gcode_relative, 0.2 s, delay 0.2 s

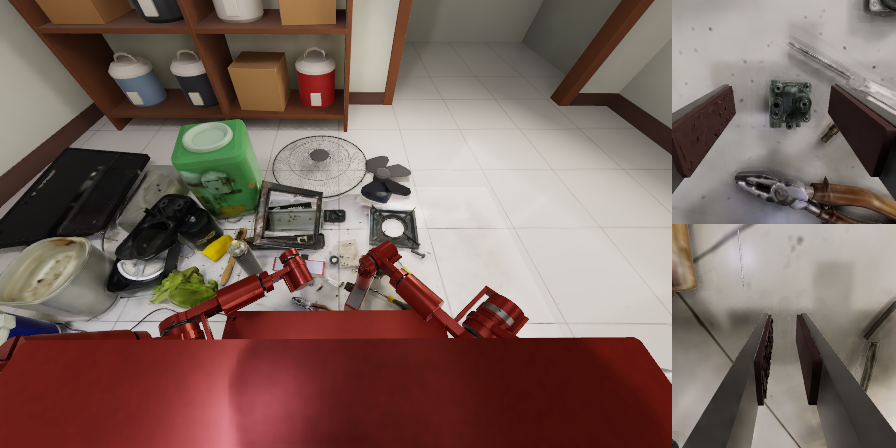R 373 -83 40, 0 0 -100, 88 -47 0, 15. L 470 108 61, 25 -3 -97, -11 -99 1, 61. Base. Camera 114 -2 884, 58 0 -81, 0 -100 0

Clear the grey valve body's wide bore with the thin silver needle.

T2 G91 G1 X1.7 Y-0.6 Z0.1 A0.0 B0.0 C0.0 S59.7
M100 (base) -6.5 0.0 0.0
